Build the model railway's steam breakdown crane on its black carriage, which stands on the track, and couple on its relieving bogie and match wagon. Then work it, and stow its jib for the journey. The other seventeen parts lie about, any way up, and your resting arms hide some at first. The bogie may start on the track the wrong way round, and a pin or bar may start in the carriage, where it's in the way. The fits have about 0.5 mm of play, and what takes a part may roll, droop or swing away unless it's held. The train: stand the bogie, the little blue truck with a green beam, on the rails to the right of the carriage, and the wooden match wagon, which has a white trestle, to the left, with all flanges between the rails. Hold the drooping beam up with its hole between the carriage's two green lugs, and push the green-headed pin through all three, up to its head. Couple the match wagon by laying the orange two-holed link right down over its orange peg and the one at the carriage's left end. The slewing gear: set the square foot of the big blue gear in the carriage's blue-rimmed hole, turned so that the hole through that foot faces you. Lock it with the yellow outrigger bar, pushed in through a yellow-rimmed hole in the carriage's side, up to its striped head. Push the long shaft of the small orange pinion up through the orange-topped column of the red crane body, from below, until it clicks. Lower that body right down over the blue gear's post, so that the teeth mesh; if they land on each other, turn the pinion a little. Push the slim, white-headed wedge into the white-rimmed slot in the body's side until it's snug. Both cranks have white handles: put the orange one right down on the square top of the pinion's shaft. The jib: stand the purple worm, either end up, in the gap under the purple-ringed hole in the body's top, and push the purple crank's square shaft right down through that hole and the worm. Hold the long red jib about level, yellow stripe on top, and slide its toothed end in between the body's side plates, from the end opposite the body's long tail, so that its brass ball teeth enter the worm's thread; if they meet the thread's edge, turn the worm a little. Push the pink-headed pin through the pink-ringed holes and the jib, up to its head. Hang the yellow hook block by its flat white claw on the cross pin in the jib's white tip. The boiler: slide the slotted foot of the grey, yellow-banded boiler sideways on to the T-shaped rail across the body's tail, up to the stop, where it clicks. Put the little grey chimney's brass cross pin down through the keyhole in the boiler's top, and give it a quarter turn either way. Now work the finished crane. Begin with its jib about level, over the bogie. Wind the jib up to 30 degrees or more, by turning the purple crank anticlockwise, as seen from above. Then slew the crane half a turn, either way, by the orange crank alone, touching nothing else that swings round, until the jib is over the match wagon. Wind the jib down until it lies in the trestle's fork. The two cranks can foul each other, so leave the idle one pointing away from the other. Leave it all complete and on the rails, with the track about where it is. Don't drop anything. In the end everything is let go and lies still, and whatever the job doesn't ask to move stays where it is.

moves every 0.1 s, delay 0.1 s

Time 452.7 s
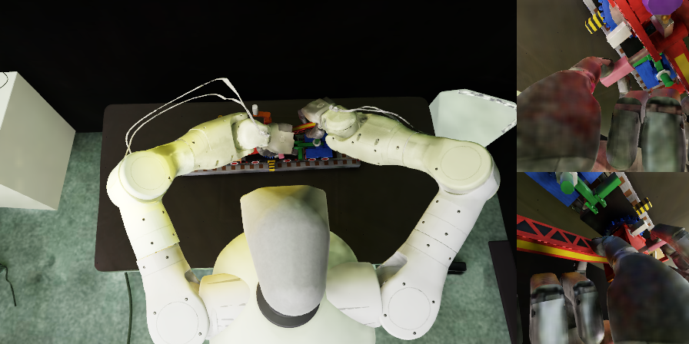C571 R531779379482598501514504401013e601691312 L511784361499599517598497521014e434696310

L500500502
L500500503
L500500503
L500500503
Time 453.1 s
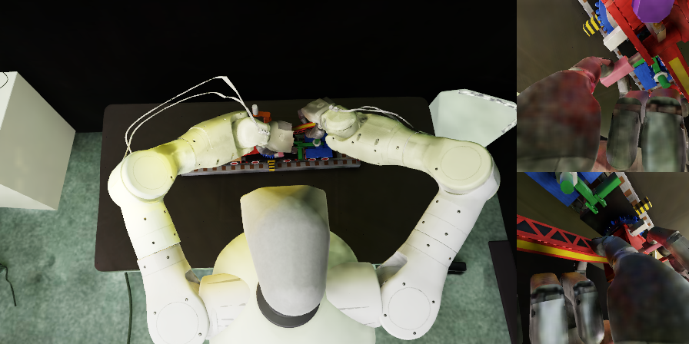C571 R531779379482598501514504401013e601691312 L511784362499599517598497521014e434695310

L500500503
hold
L501500502e506496501
L501500503e507496501
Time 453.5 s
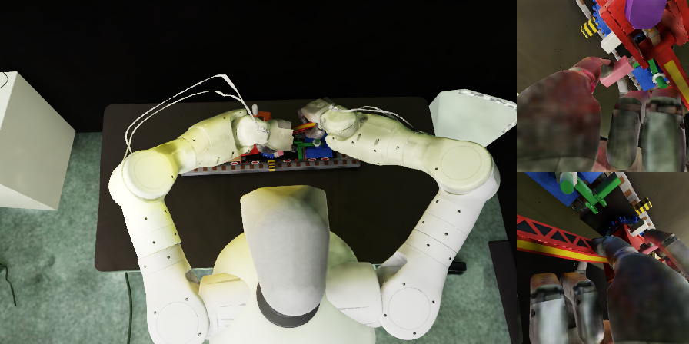C571 R531779379482598501514504401013e601691312 L511784363500599517598497521014e435695310

L500500503
L500500500
L500500500
hold
